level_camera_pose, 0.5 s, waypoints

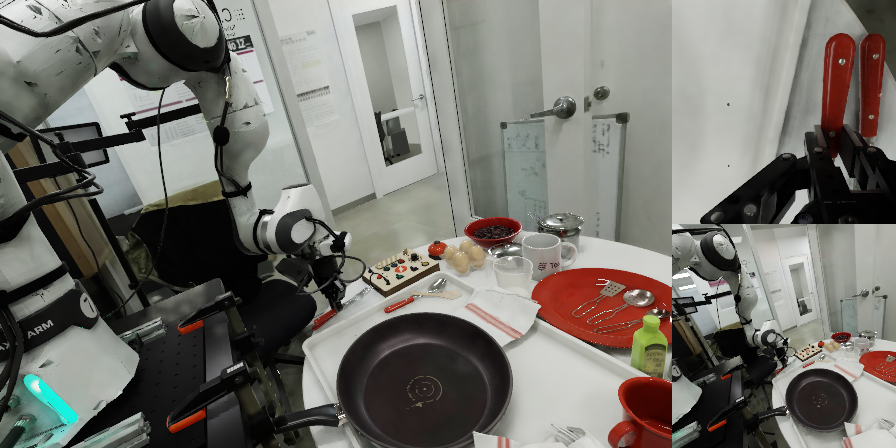R -137 498 741, -1 100 -2, -58 1 82, 15. Camera 548, -10 34 93, 96 27 0
R466625435499600498442501582015

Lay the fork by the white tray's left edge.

R466630436500600500441500581000
